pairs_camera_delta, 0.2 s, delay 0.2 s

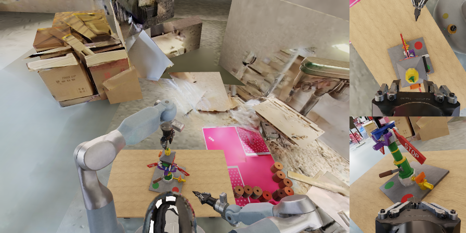R 126 506 1173, -70 -11 71, 72 -15 68, 0. L -40 170 1012, -1 67 74, -55 62 -57, 48. Camera 1676, 2 -68 -74

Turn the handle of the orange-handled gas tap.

R: position x=-24 y=-17 z=+40 rotation rx=-2.3 ry=+0.4 rz=-0.5 | L: position x=+0 y=+0 z=+0 rotation rx=+0.0 ry=-0.1 rz=-0.1 grip=+1
